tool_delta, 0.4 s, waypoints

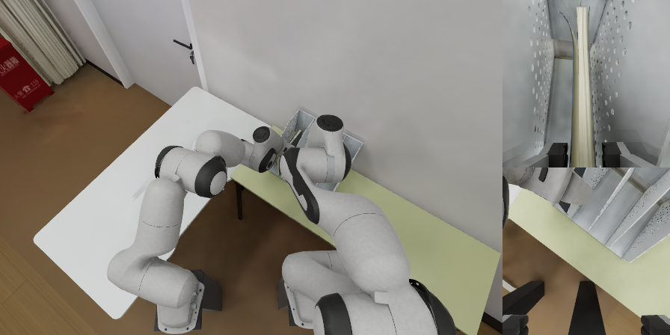R 190 862 446, -2 100 -1, 100 2 2, 78. L 132 1103 683, 39 88 26, 78 -17 -61, 24. Camera 1244, -2 88 48, 100 2 0

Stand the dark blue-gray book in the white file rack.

R500500500500500500501 L504508453500500500501
